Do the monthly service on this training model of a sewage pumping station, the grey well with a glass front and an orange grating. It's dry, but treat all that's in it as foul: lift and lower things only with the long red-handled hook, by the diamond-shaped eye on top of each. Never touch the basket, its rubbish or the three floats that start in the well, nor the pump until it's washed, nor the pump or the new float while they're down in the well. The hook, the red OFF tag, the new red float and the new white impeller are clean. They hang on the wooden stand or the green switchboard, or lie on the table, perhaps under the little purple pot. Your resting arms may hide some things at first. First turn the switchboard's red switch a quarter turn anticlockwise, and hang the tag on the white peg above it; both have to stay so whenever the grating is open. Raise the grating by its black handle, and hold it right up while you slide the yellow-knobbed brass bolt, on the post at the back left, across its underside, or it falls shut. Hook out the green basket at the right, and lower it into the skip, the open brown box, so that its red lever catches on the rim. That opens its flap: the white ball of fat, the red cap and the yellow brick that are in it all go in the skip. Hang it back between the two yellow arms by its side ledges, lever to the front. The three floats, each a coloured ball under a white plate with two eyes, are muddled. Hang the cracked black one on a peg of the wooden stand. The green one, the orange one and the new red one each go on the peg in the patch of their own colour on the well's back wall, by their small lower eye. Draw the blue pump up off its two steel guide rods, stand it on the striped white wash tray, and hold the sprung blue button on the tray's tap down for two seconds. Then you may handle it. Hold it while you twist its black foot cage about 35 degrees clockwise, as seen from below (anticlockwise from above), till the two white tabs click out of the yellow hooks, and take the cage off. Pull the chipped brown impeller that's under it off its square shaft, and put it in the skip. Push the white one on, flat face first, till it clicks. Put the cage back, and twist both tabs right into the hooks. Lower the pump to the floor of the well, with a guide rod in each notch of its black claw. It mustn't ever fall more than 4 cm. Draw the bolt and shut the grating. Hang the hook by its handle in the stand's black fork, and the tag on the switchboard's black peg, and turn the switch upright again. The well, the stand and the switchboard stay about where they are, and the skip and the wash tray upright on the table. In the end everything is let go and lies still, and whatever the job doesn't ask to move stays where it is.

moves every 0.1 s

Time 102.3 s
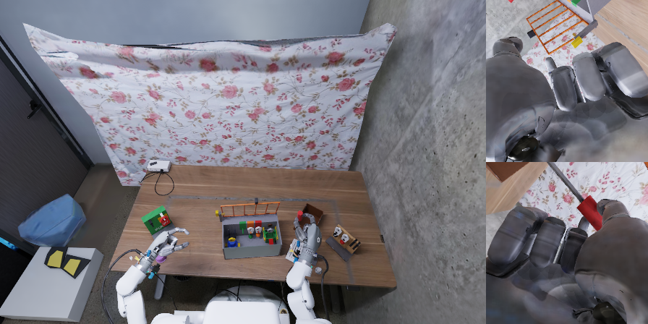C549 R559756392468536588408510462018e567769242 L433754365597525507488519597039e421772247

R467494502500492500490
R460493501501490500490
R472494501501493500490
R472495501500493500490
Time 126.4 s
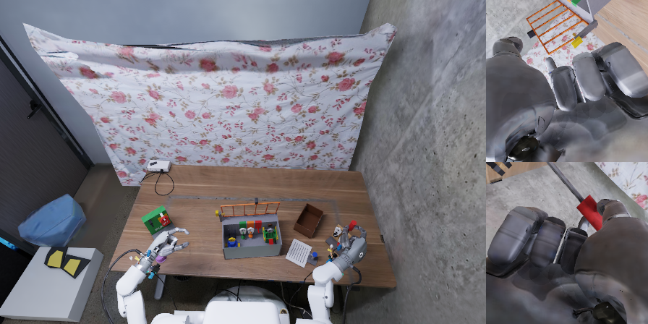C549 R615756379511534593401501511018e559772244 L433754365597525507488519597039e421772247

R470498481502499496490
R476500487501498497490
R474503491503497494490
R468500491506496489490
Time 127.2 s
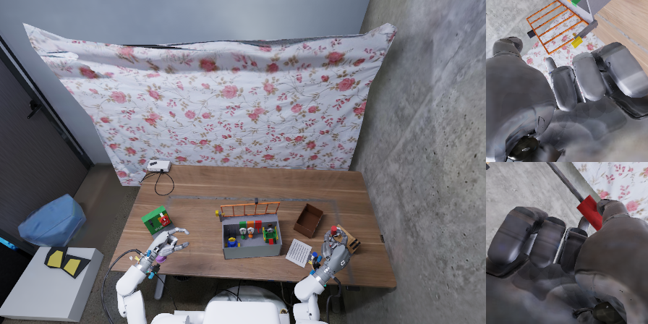C549 R591752372508519598403522504018e555765229 L433754365597525507488519597039e421772247

R466499498504494494490
R464494499504494495490e489498495
R465493500503494495490e483499496
R466494501503494497490
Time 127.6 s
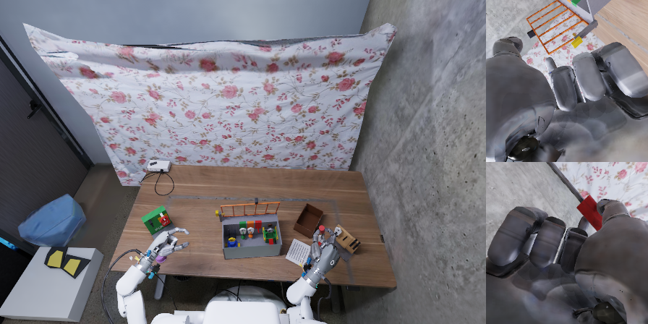C549 R580749372503514599405530499018e552764228 L433754365597525507488519597039e421772247

R465492502502493498490
R466490503502493498490
R466488504502492498490e488500499
R464487505502492499490e486500500
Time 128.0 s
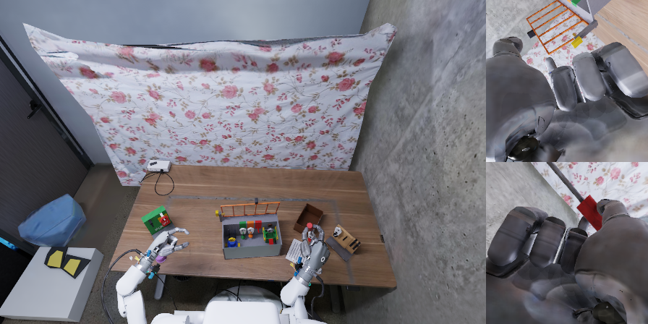C549 R565745374492511599407534489018e550764228 L433754365597525507488519597039e421772247

R468488504502493500490
R467487505501492500490
R465485506500491500490
R467485506500491501490
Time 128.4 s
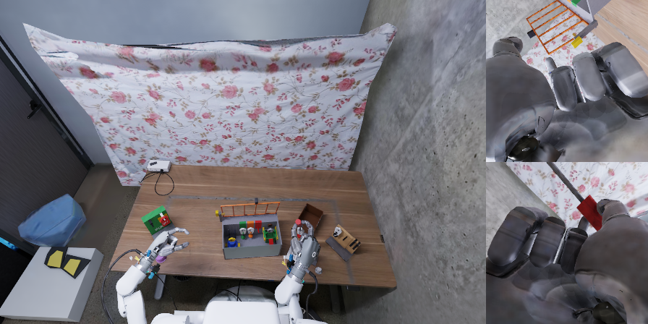C549 R553740376482510598408534479018e549765229 L433754365597525507488519597039e421772247

R467486507499490501490
R479491505499494501490e503502504 Le500500500
R478489505499494501490e502503505
R473489506498492501490
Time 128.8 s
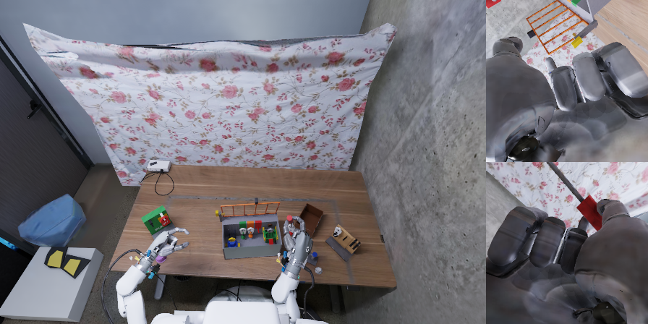C549 R543737379472513595410532469018e549766231 L433754365597525507488519597040e421772247

R480490503499494501490e507503506 Le500500500
R479491505497493502490
R471490508495489503490
R470487508496488503490
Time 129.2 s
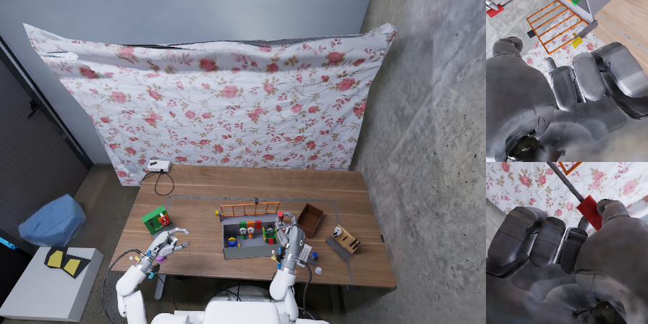C549 R534735382460517590414527457018e551768234 L433754365597525507488519597040e421772247

R470489508494487504490
R467492510491485504490
R469493509489485504490
R474494509489486504490
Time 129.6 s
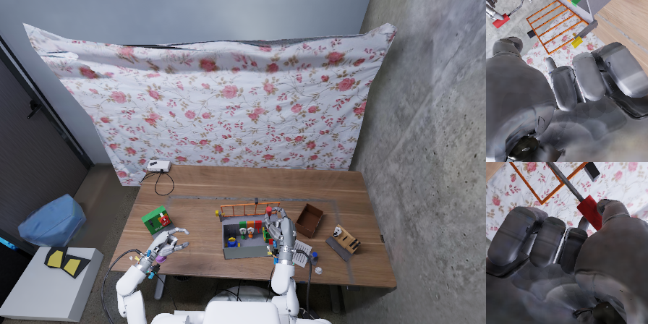C549 R521734386442527576424514437018e551771241 L433754365597525507488519597040e421772247

R479497508488486504490
R481499508488486504490
R491511506493491502490
R498523504498496501490
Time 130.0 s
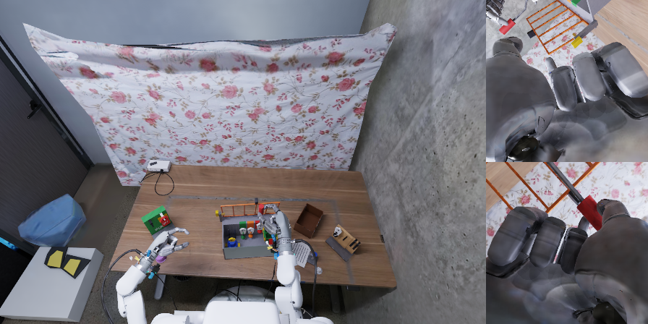C549 R514736389429533562435502424018e551774250 L433754365597525507488519597040e421772247

R501529502
R502535501
R501535500
R501534500
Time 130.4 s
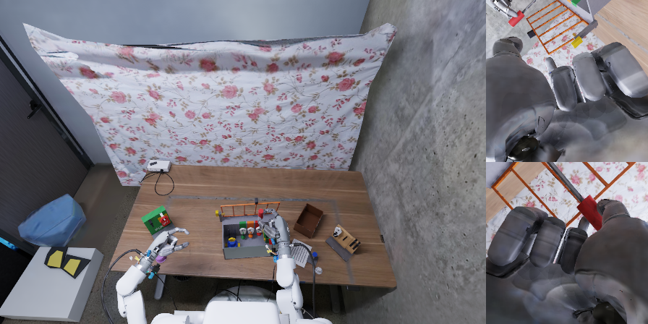C549 R515747389428533561436501424018e552772244 L433754365597525507488519597040e421772247

R501529500
R501524500
R501522500
R500518500
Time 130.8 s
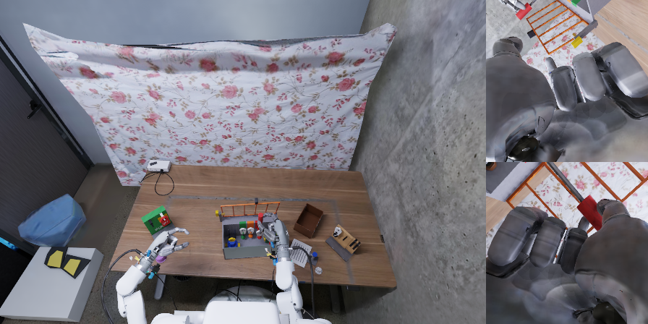C549 R515757390428534561435501424018e553771241 L433754365597525507488519597040e421772247

R500513500
R500511501
R500510501
R500509502
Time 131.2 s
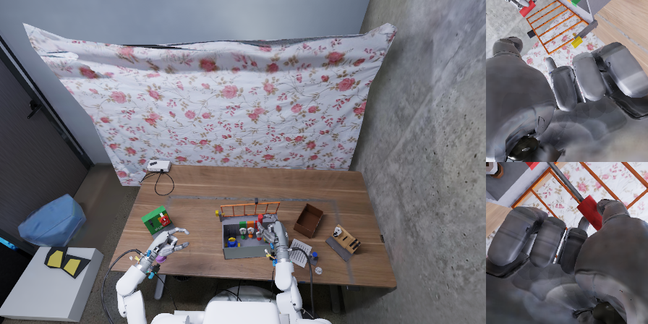C549 R515761390428534561435501424018e553771241 L433754365597525507488519597040e421772247

R500508502
R500508502
R500506502
R501503501
